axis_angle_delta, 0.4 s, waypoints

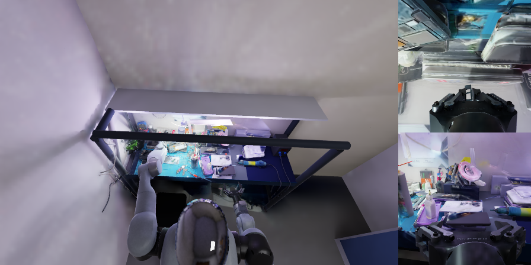R 416 -219 109, 95 14 -29, 15 -99 0, 102. L 885 331 69, 94 4 -34, -4 100 0, 13. Camera -64 15 1239, 64 1 -77, 4 -100 2

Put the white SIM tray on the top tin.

left position: 0.0 0.0 -0.4; rotation: -0.79 -0.50 -0.36 0.6; gripper: 1.0
